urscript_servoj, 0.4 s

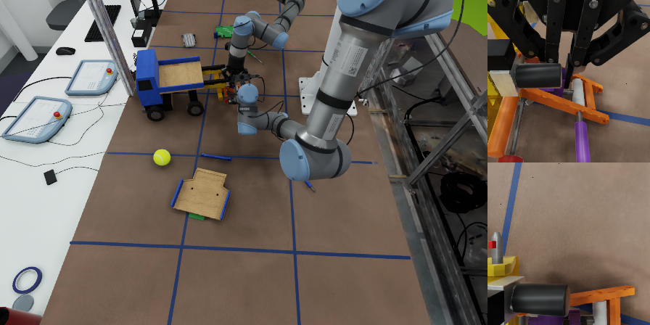R joints 28 -42 83 -84 98 150, 474 -8 65, 16 4 -99, -96 -21 -17, 13. L joints -30 -117 -78 -162 -112 -8, 430 86 40, 13 -65 -74, -98 -20 1, 13. Camera 379 1118 998, 2 -57 -82, -100 -3 0
servoj([0.4827, -0.7295, 1.4502, -1.4718, 1.7183, 2.6102]) # right
rq_move(218) # right
servoj([-0.5163, -2.0483, -1.3639, -2.8321, -1.9475, -0.1373]) # left
rq_move(218) # left

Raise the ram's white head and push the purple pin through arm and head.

servoj([0.4827, -0.7295, 1.4502, -1.4720, 1.7192, 2.6102]) # right
rq_move(255) # right
servoj([-0.5305, -2.0770, -1.3459, -2.8030, -1.9933, -0.0923]) # left
rq_move(255) # left
